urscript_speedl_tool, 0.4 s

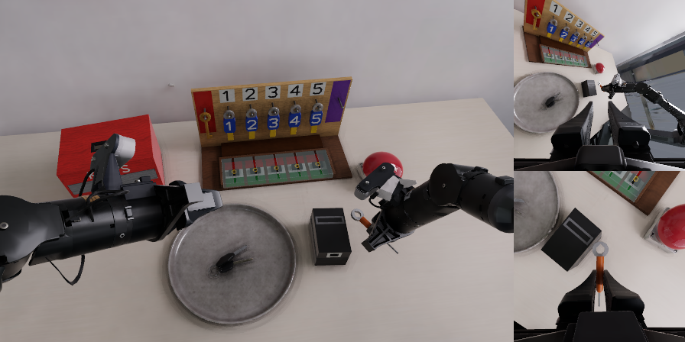R 232 612 331, -22 95 21, 76 3 66, 11. L -68 392 251, 71 51 49, 65 -74 -17, 25. Camera 698, 0 79 61, 100 0 0

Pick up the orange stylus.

speedl(in_tool([0.184, -0.196, -0.106, 0.27, 0.67, -0.71]), a=5) # right
rq_move(255) # right
speedl(in_tool([-0.004, 0.002, 0.000, 0.00, -0.01, 0.07]), a=5) # left
rq_move(190) # left
